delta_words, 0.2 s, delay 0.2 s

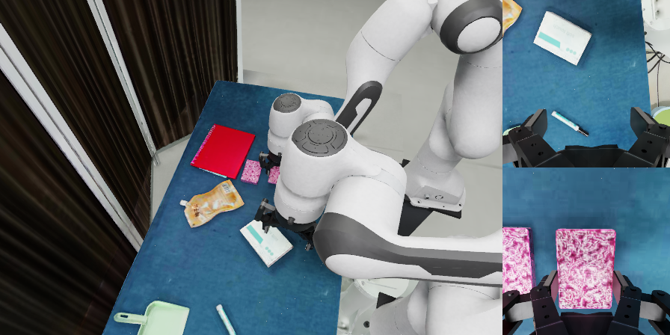R 97 932 628, 0 100 1, 97 0 -23, 54. L 81 662 285, -3 100 0, 92 3 -40, 85. Camera 975, 0 82 57, 100 -1 0

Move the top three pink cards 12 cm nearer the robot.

R right 24 down 9 near 6 tipnear 1 cw 1 close 40
